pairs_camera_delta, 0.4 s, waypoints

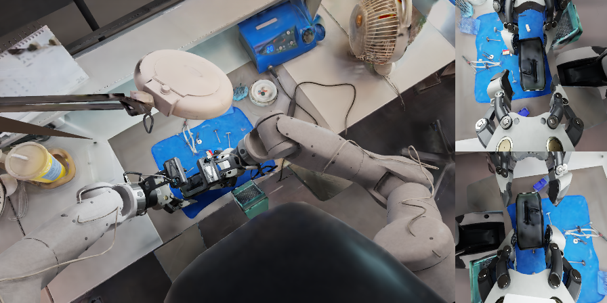R -54 74 872, -70 47 53, -40 -88 26, 55. L -110 98 863, 70 -12 70, 40 88 -25, 78. Camera 935, 0 -28 -96

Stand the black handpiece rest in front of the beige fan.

R: position x=+16 y=-10 z=+1 rotation rx=+0.1 ry=+0.7 rz=+2.0 grip=-41 | L: position x=-13 y=+4 z=-13 rotation rx=-0.4 ry=+0.3 rz=+0.1 grip=+43
